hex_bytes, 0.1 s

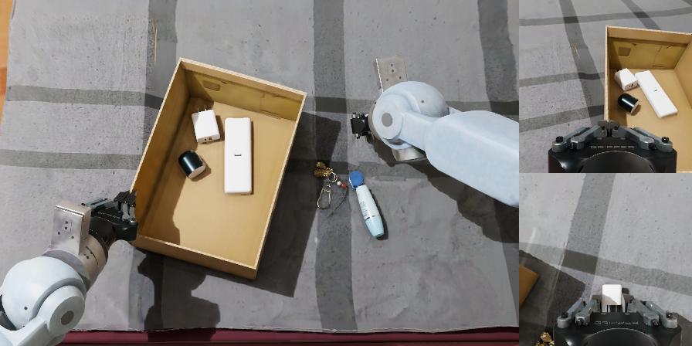R 187 1215 502, -6 94 34, 98 0 18, 26. L -197 1127 351, 23 71 67, 96 -3 -29, 3. Camera 1234, 0 95 32, 100 0 0

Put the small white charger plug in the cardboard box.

81180679B800800800DF7800800800800800800FFF
